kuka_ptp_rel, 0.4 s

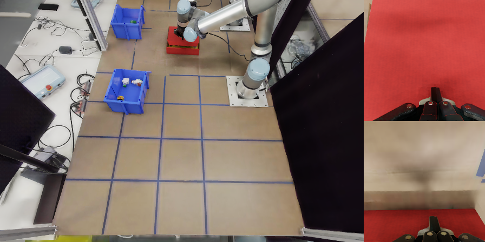R joints 69 -89 142 -131 -57 68, 374 -216 46, 1 57 -82, -100 3 0, 0. L joints -111 -105 -113 -45 71 70, 435 -25 100, -1 -34 -94, -100 4 0, 1. Camera 465 1133 1020, -3 -46 -89, -100 -1 3

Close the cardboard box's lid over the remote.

L: PTP_REL {A1 0.00, A2 -0.49, A3 -0.44, A4 0.93, A5 0.00, A6 0.00}
L: GRIP(0.0)
